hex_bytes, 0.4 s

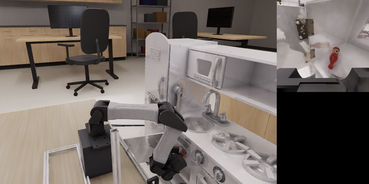R 179 726 826, 28 25 93, 96 -7 -27, 47. Camera 734, 0 35 94, 100 0 0

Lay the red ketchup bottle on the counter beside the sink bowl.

81082B8347BF87381C5E3
